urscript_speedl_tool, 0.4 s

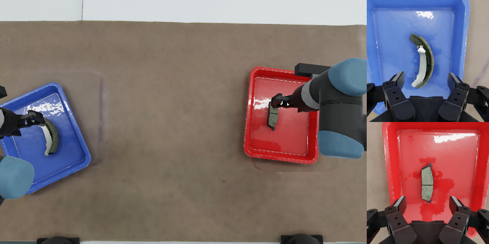R 335 720 151, 0 100 0, 99 0 -12, 70. L -466 717 85, -1 100 -1, 91 1 41, 70. Camera 849, 1 99 14, 100 -1 0

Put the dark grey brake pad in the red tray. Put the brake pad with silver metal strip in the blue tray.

speedl(in_tool([-0.001, 0.000, 0.004, 0.00, 0.00, 0.00]), a=5) # right
rq_move(45) # right
speedl(in_tool([0.001, 0.000, 0.004, 0.00, 0.00, 0.00]), a=5) # left
rq_move(46) # left
